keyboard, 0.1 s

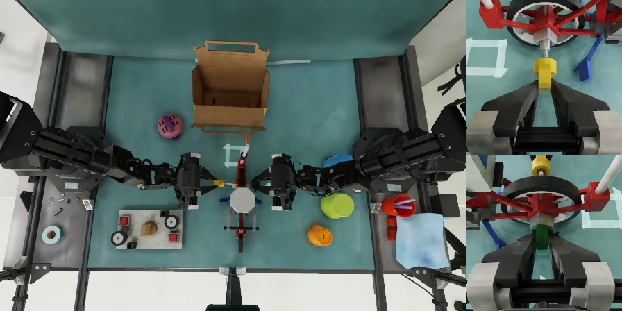R 71 736 76, -77 64 2, 3 0 100, 11. L -61 741 78, 76 65 -1, -1 1 -100, 11. Camera 784, 0 98 21, 100 0 0

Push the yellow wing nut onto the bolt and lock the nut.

R> x11 L> d2 x11
